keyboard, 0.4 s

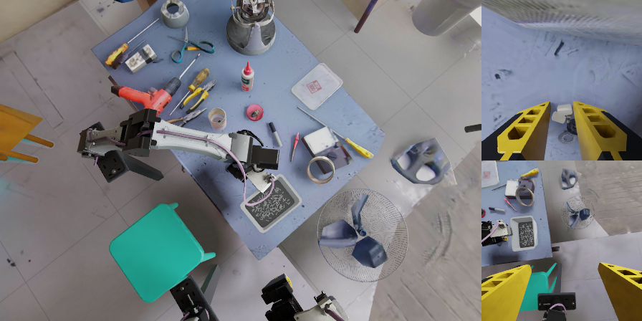R 123 599 -187, 39 88 26, 56 0 -83, 94. L 21 890 143, 9 99 -8, -68 0 -73, 32. Camera 903, 0 98 20, 100 0 0

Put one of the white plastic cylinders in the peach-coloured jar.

L> a1 f3 x10
